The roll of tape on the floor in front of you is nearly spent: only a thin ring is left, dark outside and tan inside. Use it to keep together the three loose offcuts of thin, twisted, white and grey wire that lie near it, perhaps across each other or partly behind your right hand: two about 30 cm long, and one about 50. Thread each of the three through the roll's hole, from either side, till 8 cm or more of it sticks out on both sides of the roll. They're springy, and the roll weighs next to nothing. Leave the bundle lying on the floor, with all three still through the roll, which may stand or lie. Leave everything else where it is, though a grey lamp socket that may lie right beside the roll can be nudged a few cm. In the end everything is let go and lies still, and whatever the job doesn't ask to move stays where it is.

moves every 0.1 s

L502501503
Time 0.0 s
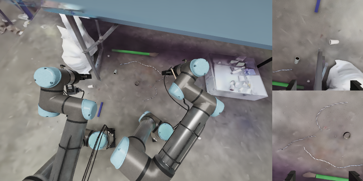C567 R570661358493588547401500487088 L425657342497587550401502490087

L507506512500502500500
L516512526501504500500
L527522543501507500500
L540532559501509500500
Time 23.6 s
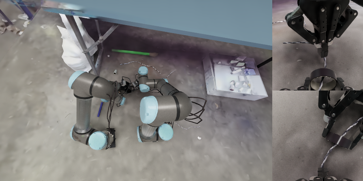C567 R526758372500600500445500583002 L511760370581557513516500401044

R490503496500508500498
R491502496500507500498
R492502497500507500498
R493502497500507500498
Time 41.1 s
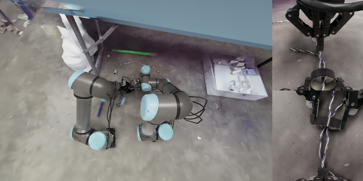C567 R531758375500600500468500595002 L511760370581557513516500401044

R484501495
R484501495
R485501495
R486501495
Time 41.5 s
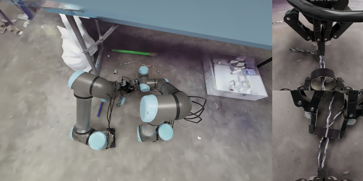C567 R527758374500600500469500595002 L511760370581557513516500401044

R488500496500501500498
R490500496
R490500497
R491500498
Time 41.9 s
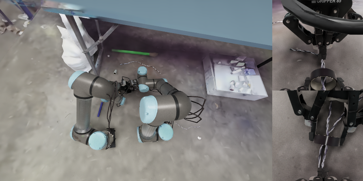C567 R524758373500600500470500595002 L511760370581557513516500401044

R491500498
R492500499
R493500499500501500498
R494500499
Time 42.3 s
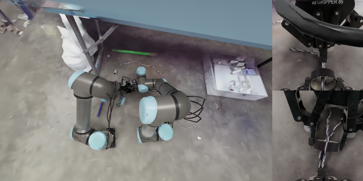C567 R522758372500600500470500595002 L511760370581557513516500401044

R494500499
R495500499
R495500499
R496500499
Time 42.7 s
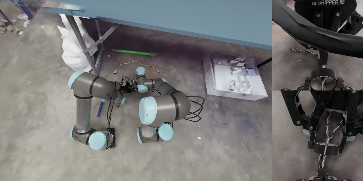C567 R521758372500600500471500596002 L511760370581557513516500401044

R496500499
R496501499
R496501499
R496501499
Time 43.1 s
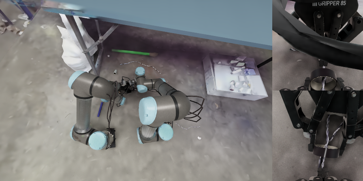C567 R520758372500600500471500596002 L511760370581557513516500401044

R496500500500501500498
R496500500
R496500500
R496500500
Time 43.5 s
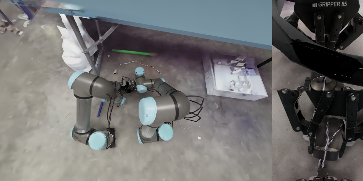C567 R519758371500600500471500596002 L511760370581557513516500401044

R497500500
R498500500
hold
hold
hold
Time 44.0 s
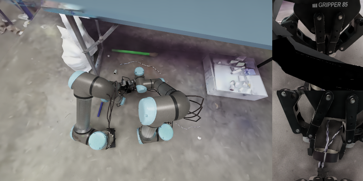C567 R519758371500600500471500596002 L511760370581557513516500401044

R500499501500500500522
R500498501500500500522
R500497500499500500522
R500495500499500500522
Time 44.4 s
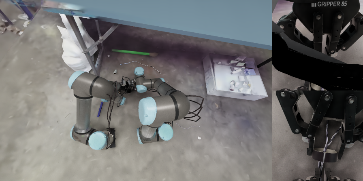C567 R519758371500600500471500596017 L511760370581557513516500401044

R501490500500500500514
R502484500
R503480501
R503482501
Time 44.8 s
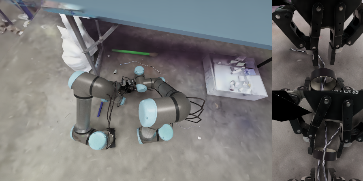C567 R519755371500600500471500596024 L511760370581557513516500401044

R503486501
R503491500
R502495500
R502497500
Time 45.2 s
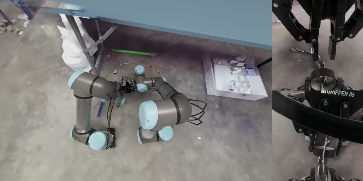C567 R519753371500600500471500596024 L511760370581557513516500401044

R501498500
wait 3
R500499504
R498498515499500501500
R494496531
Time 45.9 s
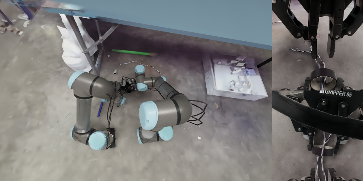C567 R519752373500600500471500596024 L511760370581557513516500401044

R490494550498500503500
R486492570498500503500
R483491587498500504500
R482491601498501505500
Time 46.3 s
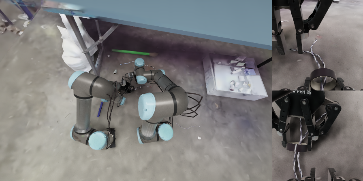C567 R517750388498600499471500596024 L511760370581557513516500401044

R481493611498501506500
R481495618498501507500
R482499620498501507500
R483503618498500507500
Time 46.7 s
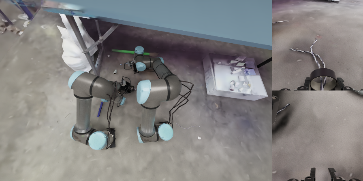C567 R513748416492600498472500596024 L511760370581557513516500401044

R485507612498500507500
R487510604498500506500
R489512593498500506500
R491514581498501505500
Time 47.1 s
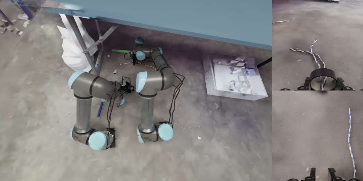C567 R510749442487599496472500596024 L511760370581557513516500401044

R493514567498501505500
R495514553498501504500
R496512537498500503500
R497509523
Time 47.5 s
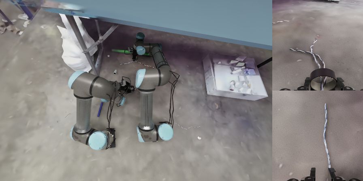C567 R509751456484599495473500596024 L511760370581557513516500401044

R498507513
R499505506
R499504503
R499504501
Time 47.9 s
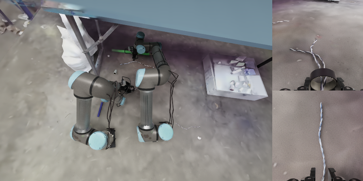C567 R509752459483598495473500596024 L511760370581557513516500401044

R499503500
R499503500
R499502500
hold
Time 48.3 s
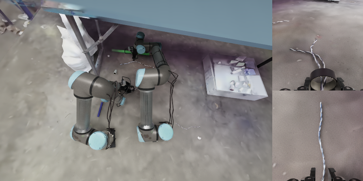C567 R509753459483598494473501596024 L511760370581557513516500401044

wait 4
R499504501502500497500
R498508502502500494500
R498511502503500491500
R498514502503500490500
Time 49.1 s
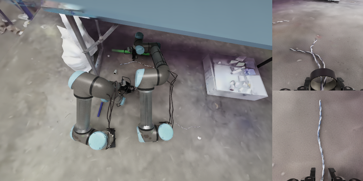C567 R508754459487599496473500596024 L511760370581557513516500401044

R498514502503500490500
R498513502503500492500
R498512502502500493500
R499512502502500494500
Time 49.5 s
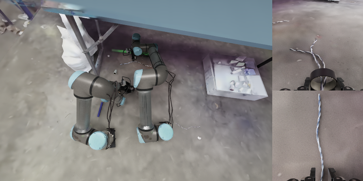C567 R508757460493600498473500596024 L511760370581557513516500401044

R499511501501500495500
R499510501501500496500
R499509501501500497500
R499507501501500497500
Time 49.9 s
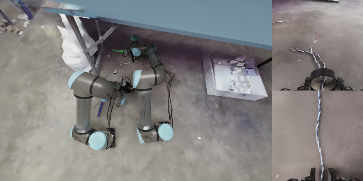C567 R507760460498600499473501596024 L511760370581557513516500401044

R500507501
R500506501
R500506501501500498500
R500505501
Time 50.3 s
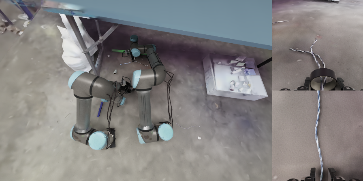C567 R507761460499600499473500596024 L511760370581557513516500401044

R500505500
R500505500
R500505500
R500505500
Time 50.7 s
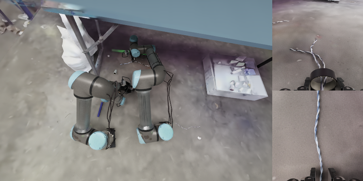C567 R507762460500600500473500596024 L511760370581557513516500401044

R500506499
R500506499
R500506499
R500505499
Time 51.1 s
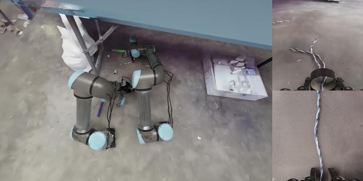C567 R507763460500600500473500596024 L511760370581557513516500401044

R500505500
R500504500
R500504500
R500503500
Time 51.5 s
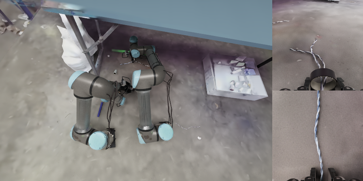C567 R507764460500600500473500596024 L511760370581557513516500401044

R501502500
hold
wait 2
R500501500500500500476
R500500500500500500476
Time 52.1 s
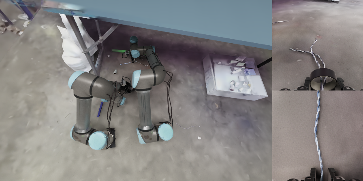C567 R507764460500600500473500596024 L511760370581557513516500401044

R500500500500500500476
hold
R500500500500500500485
hold
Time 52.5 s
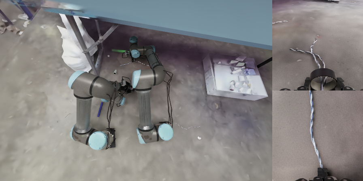C567 R507764460500600500473500596002 L511760370581557513516500401044

hold
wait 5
R500494500
R500488500
R500482500
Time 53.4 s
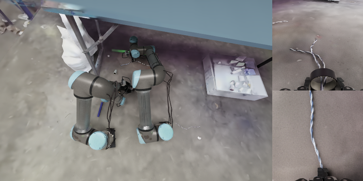C567 R507764460500600500473501596002 L511760370581557513516500401044

R500476500
R500472501
R500471501
R500477501
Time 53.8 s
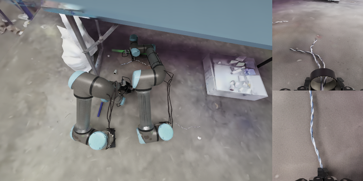C567 R507759460500600499473501596002 L511760370581557513516500401044

R500483501
R500488501
R500492501
R500495501
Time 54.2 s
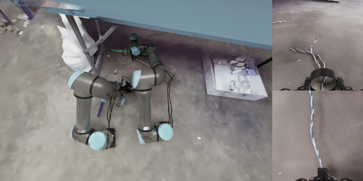C567 R507756460500600500473500596002 L511760370581557513516500401044

R500497501
hold
hold
hold
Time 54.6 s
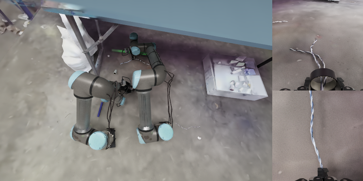C567 R507755460500600500473500596002 L511760370581557513516500401044

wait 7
R503501498
R510499494
R521496489499501500498
R534491481500502500498
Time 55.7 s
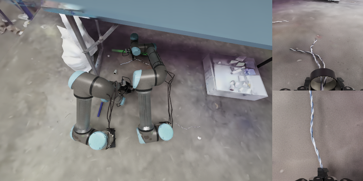C567 R509756459500600499473501596002 L511760370581557513516500401044

R547486472500503500498
R559485461500504500498
R569485449500505500498
R575485436501505500498
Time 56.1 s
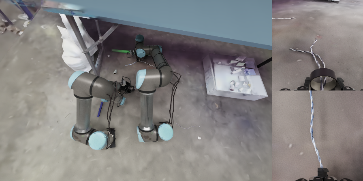C567 R523753450500600499476501597002 L511760370581557513516500401044

R578487424501505500498
R578489412501506500498
R575493402500506500498
R570497395500506500498
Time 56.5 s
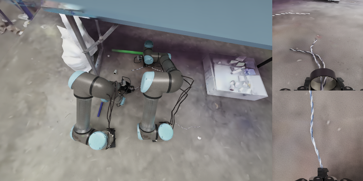C567 R541750430500600499480501598002 L511760370581557513516500401044

R562501390500506500498
R554504390500505500498
R545507393501505500498
R536509400501505500498
